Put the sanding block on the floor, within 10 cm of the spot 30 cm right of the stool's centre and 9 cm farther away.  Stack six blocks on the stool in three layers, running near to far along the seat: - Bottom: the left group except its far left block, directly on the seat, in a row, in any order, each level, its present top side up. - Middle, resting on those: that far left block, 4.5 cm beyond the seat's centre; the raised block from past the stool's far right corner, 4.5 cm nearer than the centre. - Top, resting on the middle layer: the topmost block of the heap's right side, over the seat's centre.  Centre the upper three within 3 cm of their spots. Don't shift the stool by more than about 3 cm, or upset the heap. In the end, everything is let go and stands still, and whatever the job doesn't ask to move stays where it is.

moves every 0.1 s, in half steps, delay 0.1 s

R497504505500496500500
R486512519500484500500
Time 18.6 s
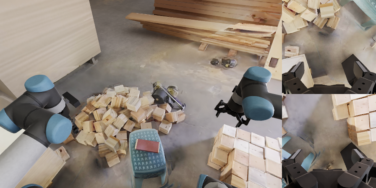C544 R605653357502600501575499434085 L414651352502600503577500436085

R467526538500464500500
R443542557498446500500
R417560570498428502500
R391576577498416502500
R365592575498404502500
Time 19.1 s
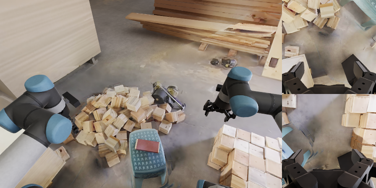C544 R597659366502600501591499458085 L414651352502600503577500436085

R341606564498398500500
R318618547498392500500
R305628523498390500500
R298634499496390499500
R299636473496392499500
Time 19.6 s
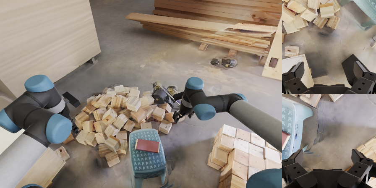C544 R561682380500600502594499535085 L414651352502600503577500436085

R308634450498398500500
R326624434498406500500
R351614425498418500500
R381596425498432500500
R413574438498448500500
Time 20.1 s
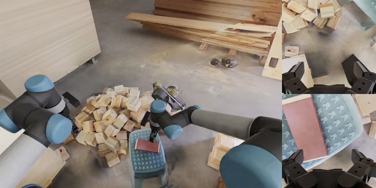C544 R517712369500600501537499593085 L414651352502600503577500436085

R448548456498468500500
R478524477498486500500
R496508491
R501504496
R501504496
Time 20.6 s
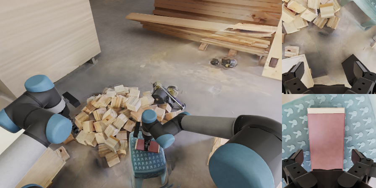C544 R508720363499600500519500598085 L414651352502600503577500436085

R501504496
R501504496
R501504496
R501502496
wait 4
R504510499
R510520500
R510520500
R506518501
R502516502
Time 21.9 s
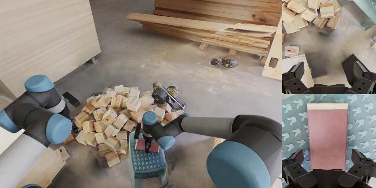C544 R509723362500600500519500598085 L414651352502600503577500436085

R502522502
R502520502
R502514502
R502510502
R502510502
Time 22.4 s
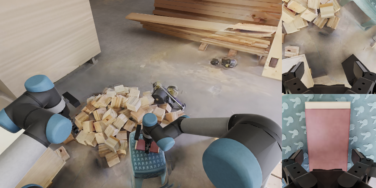C544 R509726362500600500519500598085 L414651352502600503577500436085

R502510502
R502508502
R502502502500500500460
R502500502500500500460
R502498502500500500460
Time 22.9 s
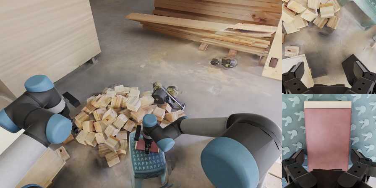C544 R509728362500600500519500598082 L414651352502600503577500436085

R502496502500500500460
R500484502500500500460
R500474502500500500460
R499464504
R499464504
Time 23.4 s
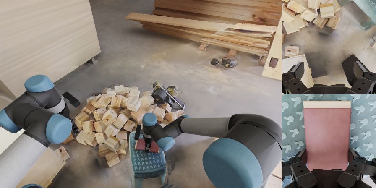C544 R509725362500600499519501598068 L414651352502600503577500436085

R499474504
R499484504
R499494504
R499494504
R499494504
R499494504
R500496502
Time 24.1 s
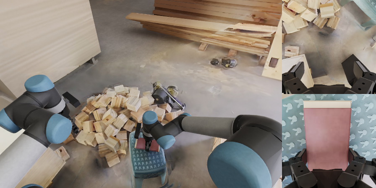C544 R509722362500600499519501598068 L414651352502600503577500436085

hold
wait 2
R516500520500510500490
R561500568500534500490
R619500622500564500490
R664502648500582500490
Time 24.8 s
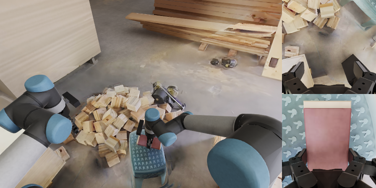C544 R512721366500600500525500597068 L414651352502600503577500436085

R670504633500582500490
R630504590500560500490
R565504541498530500490
R516504510498508500490
R500504500
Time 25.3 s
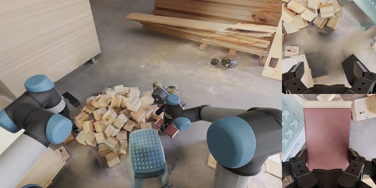C544 R543721391499600500569500572068 L414651352502600503577500436085

R500506498
R498506498
R498506498
R500504498
hold
hold
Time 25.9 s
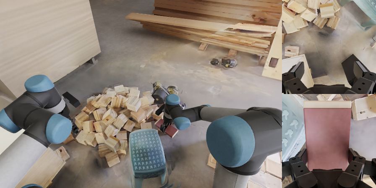C544 R543721391500600500569500572068 L414651352502600503577500436085

hold
R503512505500504498490
R514544519500516498490
R529590537500536500490
R549634549500554500490
R563670548500568500490
R577692539500576500490
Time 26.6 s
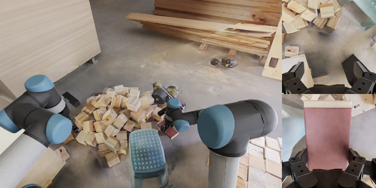C544 R547734396500600500581500558068 L414651352502600503577500436085

R585704524500582500490
R587700504500582500490
R581684487500576500490
R571660476500566500490
R553622473498552500490
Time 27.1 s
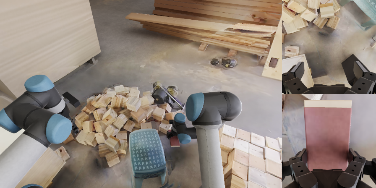C544 R566782400500600501600500496068 L414651352502600503577500436085

R533576479498532500490
R517534489500514500490
R506508499
hold
hold
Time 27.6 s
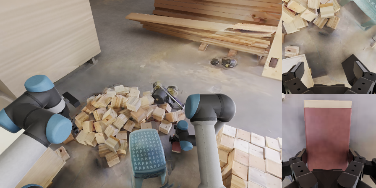C544 R572795397500600500597500477068 L414651352502600503577500436085

hold
R502510500
R502520500
R500524500
R500522500
R500520502
R500516502
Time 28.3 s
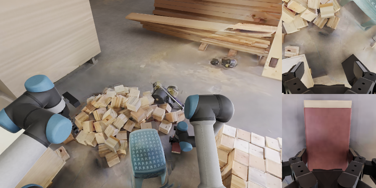C544 R572799397500600500597500477068 L414651352502600503577500436085

R500512502
R500508500
R500506500500500500517
R500504502500500500517
R500502502500500500517
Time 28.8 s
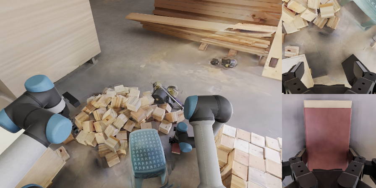C544 R572801397500600500597500477071 L414651352502600503577500436085

R500502502500500500511
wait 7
R500488498
R500476498
R500474500
R501474504
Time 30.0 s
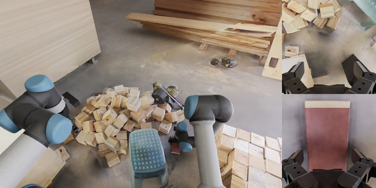C544 R572799397500600500597500477085 L414651352502600503577500436085

R501470504
R500472502
R500482502
R500494502
R501494504
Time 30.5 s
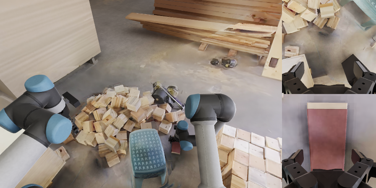C544 R572795397500600500597500477085 L414651352502600503577500436085

R499494504
R500496502
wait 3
R500498502500502500500
R497494505500508502500
R491488512497518503500
R486482519496528507500
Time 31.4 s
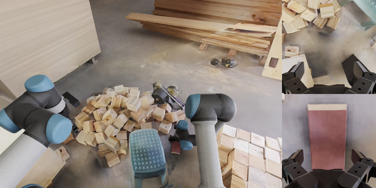C544 R571794397500600500597500474085 L414651352502600503577500436085

R480476526494536509500
R475470529494542511500
R472464535490548510500
R470456536490554510500
R469450538486558509500
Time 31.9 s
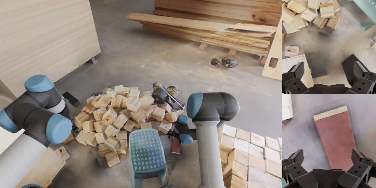C544 R567788403492600495584504446085 L414651352502600503577500436085

R466444536486560509500
R465440538483562511500
R464436535481562510500
R464432535480562508500
R467430532480560506500
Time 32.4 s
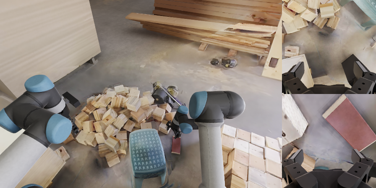C544 R559775411481597489550500413085 L414651352502600503577500436085

R469430528480556506500
R470434524480552506500
R473438521481546504500
R478446518483542502500
R483454515485534503500
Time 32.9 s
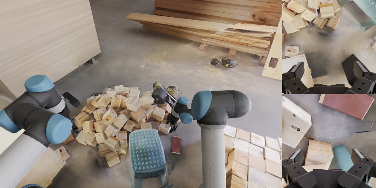C544 R553760416471594484511486402085 L414651352502600503577500436085

R485464511489524502500
R492476509494514501500
R497488505498506500500
R497496503
R500498502
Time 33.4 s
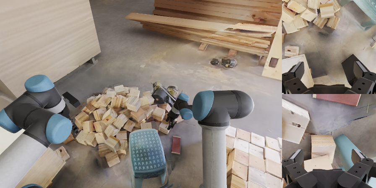C544 R550755418468593482497480402085 L414651352502600503577500436085

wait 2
L503504505500502500500
L510514521500508500500
L522532542500518500500
L534554563500528502500
L542576579500536502500
L548596590500544502500
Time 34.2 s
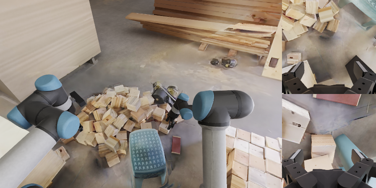C544 R550754418468593482497480402085 L418658360502600503568501427085

L553614595500550502500
L557632594500556502500
L558648590499560504500
L556664582499562504500
L550672570499564504500
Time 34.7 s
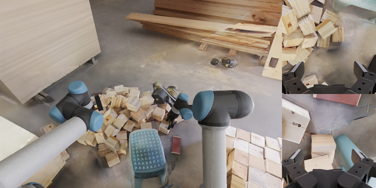C544 R550754418468593482497480402085 L428681379502600502538502408085

L545680557498564502500
L538680541498564502500
L533678528498562502500
L526670512500560502500
L518656502498556502500
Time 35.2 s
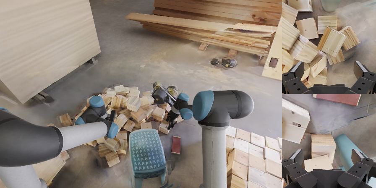C544 R550754418468593482497480402085 L439724392501600501485501401085

L512640492498550502500
L507620487498542502500
L503600484500536502500
L501574486500526502500
L500546490500516500500
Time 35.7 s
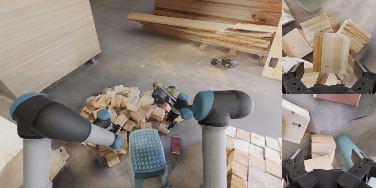C544 R550754418468593482497480402085 L441752390500600500452500412085

L501522494500508500500
L501508496
hold
hold
hold
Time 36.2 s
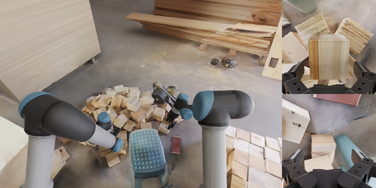C544 R550754418468593482497480402085 L441756389500600500448500415085

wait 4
L500510500
L500522502
L500530502
L502530502
L502528502
L502526502
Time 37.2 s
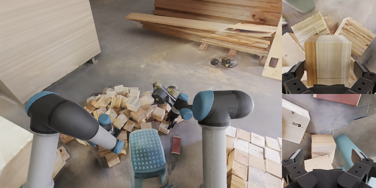C544 R550754418468593482497480402085 L441761389500600500447500415085

L501518504
L501516504
L501516504
L501518504
L501514504
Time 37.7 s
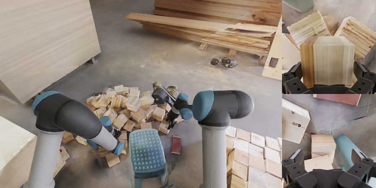C544 R550754418468593482497480402085 L441766389500600500447500415085

L501512504
L501508504
L501506504
L501500504500500500460
L501498504500500500460
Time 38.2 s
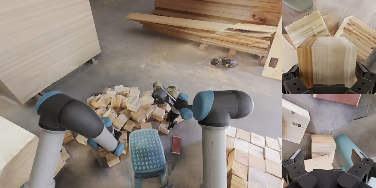C544 R550754418468593482497480402085 L440768389500600500447500415085

L501494504500500500460
L501492504500500500460
L501482504500500500460
L501470504502500498460
L503462507
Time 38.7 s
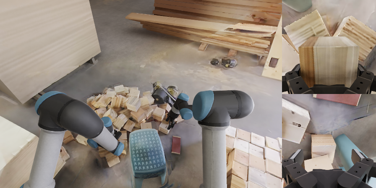C544 R550754418468593482497480402085 L440767389499600499447499415076

L501460504
L501474504
L501484504
L501494504
L501494504
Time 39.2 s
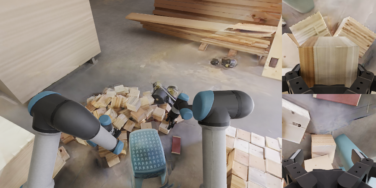C544 R550754418468593482497480402085 L441763389500600500447500415076

L501494504
L501494504
L501494504
L502496502
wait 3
L506486499500504500490
L522450492500510500490
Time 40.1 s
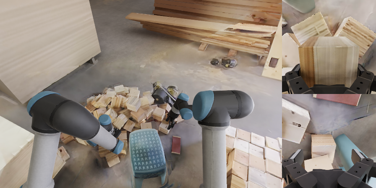C544 R550754418468593482497480402085 L441762389500600500447500415076

L543400481500520500490
L559356464500530500490
L563332444500538500490
L555326424500540500490
L544334411500538500490
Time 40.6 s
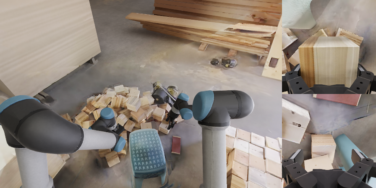C544 R550754418468593482497480402085 L451735383500600500432500427076

L528356410500534500490
L515392423500528502490
L506434446500520502490
L502474474498510502490
L498496489
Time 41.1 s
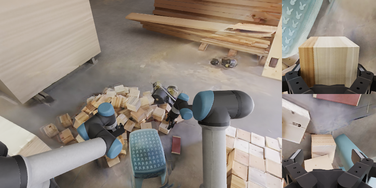C544 R550754418468593482497480402085 L456708367500600501417500444076

L498504498
L498504498
L498504498
L498504498
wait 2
L515502495500504500490
L559502482500512500490
L617502462500526500490
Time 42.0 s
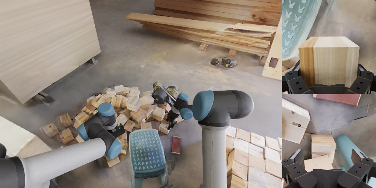C544 R550754418468593482497480402085 L457708366500600500416500445076

L668500434500536500490
L694498407500544500490
L697498385500544500490
L676500376500542500490
L639500385500534500490
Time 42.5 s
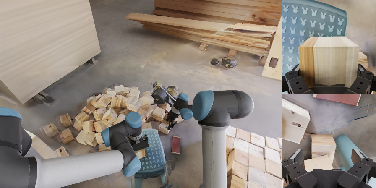C544 R550754418468593482497480402085 L490708350500600500405500469076

L589500419500522500490
L543500462500510500490
L514500491
hold
hold
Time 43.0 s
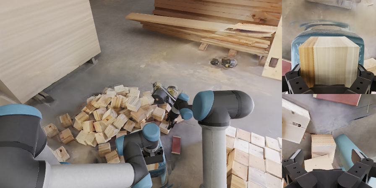C544 R550754418468593482497480402085 L509709335500600500401499485076

hold
L502512500
L502524500
L500524500
L500520500
L498520500
L498522500
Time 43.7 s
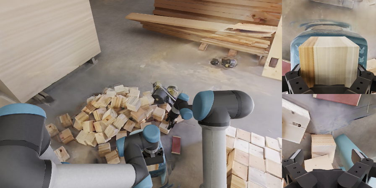C544 R550754418468593482497480402085 L510712335500600500401500485076

L498516500
L498508500500500500514
L496506499500500500509
L496504499500500500509
L496502499500500500507
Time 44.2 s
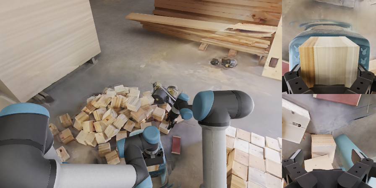C544 R550754418468593482497480402085 L510714335500600500401500485082

hold
hold
hold
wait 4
L500488500
L500476500
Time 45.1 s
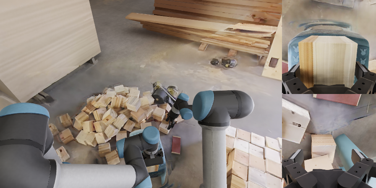C544 R550754418468593482497480402085 L509715335500600500401500485085

L500472500
L502472500
L504470501
L504470501
L504468501
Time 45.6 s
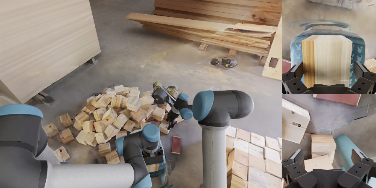C544 R550754418468593482497480402085 L509709335500600500401500485085

L502468500
L504470501
L504482501
L504492501
L504496501
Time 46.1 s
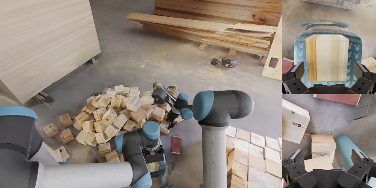C544 R550754418468593482497480402085 L509704335500600500401500485085

L504496501
L504496501
L502496500
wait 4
L497502503
L486504515500506500500
L469506532500512500500
L449510548500520500500
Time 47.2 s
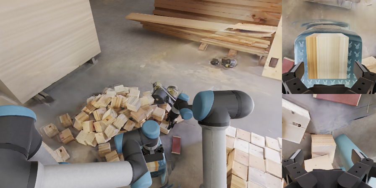C544 R550754418468593482497480402085 L508704336500600500401500487085

L432512561500524500500
L418516568500528500500
L407516570500530500500
L397518568500532500500
L392518565500534500500
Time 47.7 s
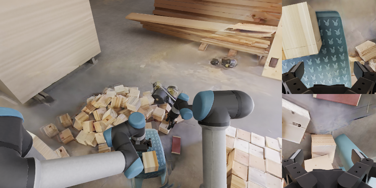C544 R550754418468593482497480402085 L492706350500600500400500507085

L389518560500534502500
L391518552500534502500
L397516543500532500500
L405516535500528500500
L419512525500522500500
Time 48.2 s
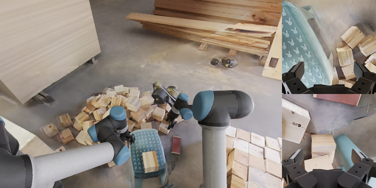C544 R550754418468593482497480402085 L469710362500600500406500533085

L437510517500516500500
L461506510500510500500
L481504504
L492504498
L496504499
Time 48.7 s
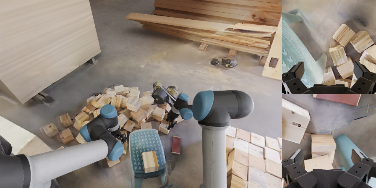C544 R550754418468593482497480402085 L459711366500600500409500542085

L496502499
L496502499
L497502497
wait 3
L499510504500504500500
L501534515500510500500
L502570527500520500500
L502606537500530500500
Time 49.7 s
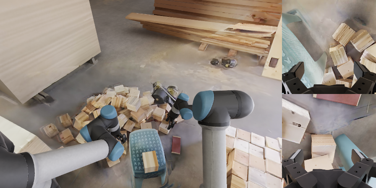C544 R550754418468593482497480402085 L459713366500600500410500544085

L495636540498538502500
L486658538498544502500
L473672529498546502500
L463676519500548500500
L454670504500546500500
